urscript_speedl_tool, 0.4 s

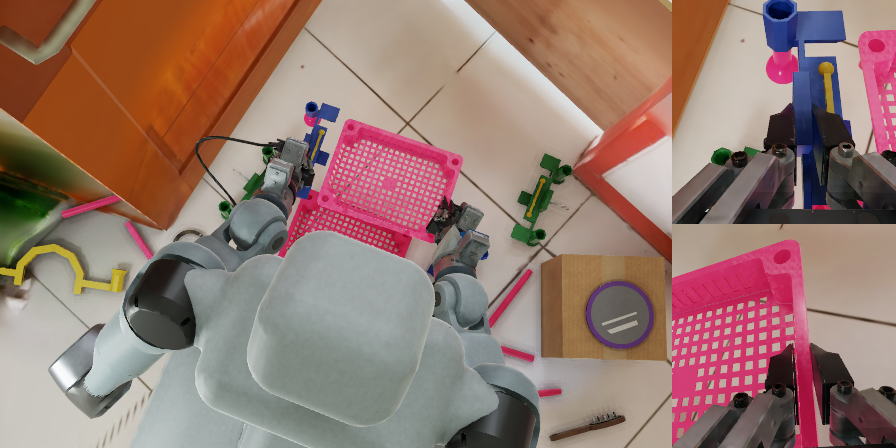R 221 1643 309, 4 69 72, 90 28 -32, 11. L -61 1607 413, 24 70 67, 94 0 -34, 10. Camera 1792, 0 99 16, 100 0 0

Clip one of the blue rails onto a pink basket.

speedl(in_tool([-0.001, 0.000, 0.001, 0.00, 0.00, 0.00]), a=5) # right
rq_move(255) # right
speedl(in_tool([0.000, 0.000, 0.000, 0.00, 0.00, 0.00]), a=5) # left
rq_move(255) # left
